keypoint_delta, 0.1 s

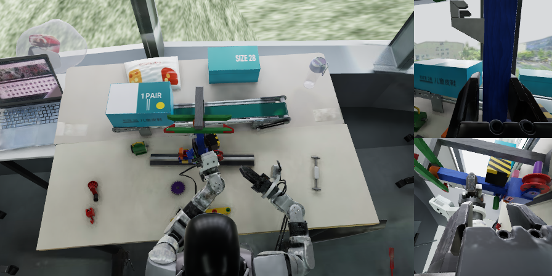R 103 934 343, -78 -18 60, -2 97 25, 38. L -43 872 438, -36 -25 90, 93 1 37, 24. Camera 1063, -1 90 45, 100 2 0

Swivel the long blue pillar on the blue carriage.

R500500500500496499500505501 L510499508442498477489498489
